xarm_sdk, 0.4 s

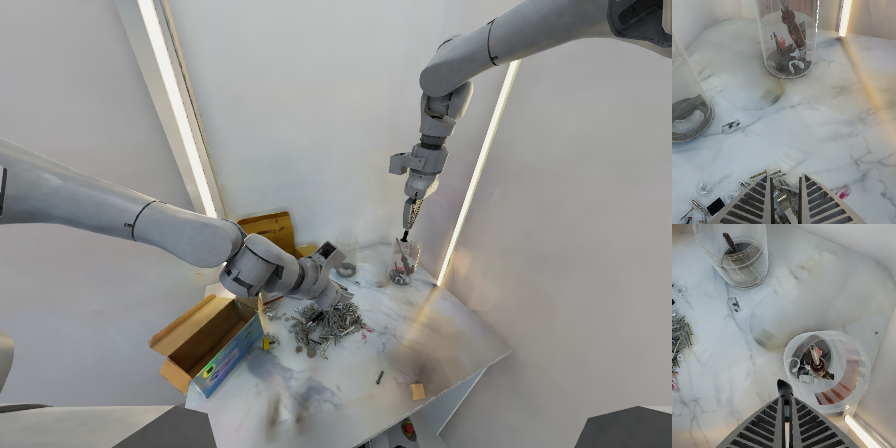R 428 -199 280, 10 2 -99, 70 -72 6, 4. L 285 -7 135, 47 -48 -75, -74 -67 -4, 19. Base. Camera -119 24 603, 86 0 -51, 0 -100 0
right.set_servo_cartesian([427.8, -198.9, 279.6, 176.6, -5.0, 44.5])
right.set_gripper_position(27)
left.set_servo_cartesian([284.8, -7.5, 135.4, -177.2, -41.7, -49.9])
left.set_gripper_position(136)
base.move(0.0, 0.0, 0.0)

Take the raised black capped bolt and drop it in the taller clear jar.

right.set_servo_cartesian([462.0, -228.9, 273.5, 172.4, -2.8, 44.9])
right.set_gripper_position(0)
left.set_servo_cartesian([285.2, 10.4, 125.8, -179.2, -33.6, -47.6])
left.set_gripper_position(132)
